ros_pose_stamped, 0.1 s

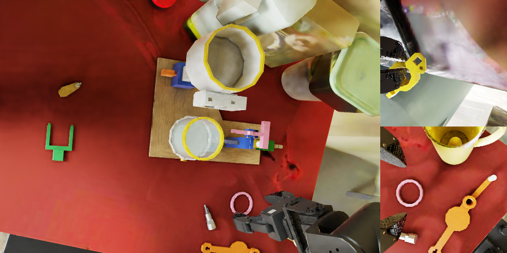R 345 -171 33, 0 -1 -100, -64 77 -1, 80. L 303 689 132, -46 58 -67, -85 -9 51, 11. Camera 366 336 868, 12 -35 -93, 28 -89 37
right_pose: {position: {x: 0.3453, y: -0.1707, z: 0.0328}, orientation: {x: 0.342, y: -0.940, z: 0.004, w: 0.000}}
right_gripper: {position: 0.0796}
left_pose: {position: {x: 0.3030, y: 0.6894, z: 0.1319}, orientation: {x: -0.617, y: 0.675, z: 0.403, w: 0.026}}
left_gripper: {position: 0.0106}

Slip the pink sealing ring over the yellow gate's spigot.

right_pose: {position: {x: 0.3441, y: -0.1637, z: 0.0171}, orientation: {x: 0.340, y: -0.941, z: -0.005, w: -0.001}}
right_gripper: {position: 0.0803}
left_pose: {position: {x: 0.3031, y: 0.6893, z: 0.1318}, orientation: {x: -0.617, y: 0.676, z: 0.403, w: 0.026}}
left_gripper: {position: 0.0000}
